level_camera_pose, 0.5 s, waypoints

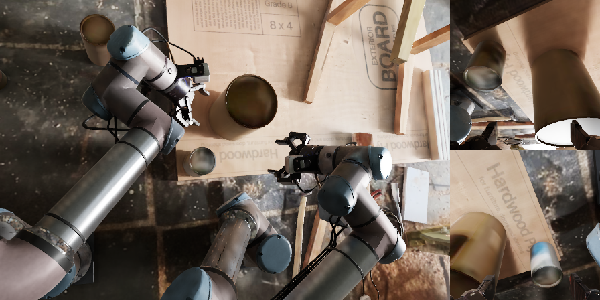R 387 854 116, -44 88 14, -31 0 -95, 87. L 171 855 245, 67 71 -22, 31 0 95, 88. Camera 1118, 27 95 15, 96 -27 0
R597713279456588514469500405087 L543714311567571478531500595088

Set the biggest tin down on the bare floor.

R610719315439577520469500405088
